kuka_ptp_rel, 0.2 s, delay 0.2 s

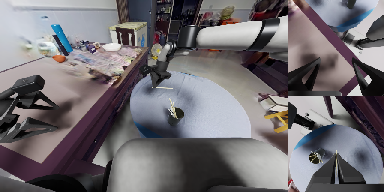R joints -89 41 -73 -109 22 25 -74, 424 3 244, -15 21 -97, 86 50 -2, 4. L joints -96 138 -87 -130 31 11 -78, 210 360 285, 27 -42 -86, -85 -53 0, 89. Torso joints 400. Base. Camera 63 62 531, 70 0 -71, 0 -100 0

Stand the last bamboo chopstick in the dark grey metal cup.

R: PTP_REL {A1 1.93, A2 12.88, A3 2.62, A4 -6.53, A5 12.70, A6 0.35, A7 6.35}
R: GRIP(0.0)
L: GRIP(89.2)
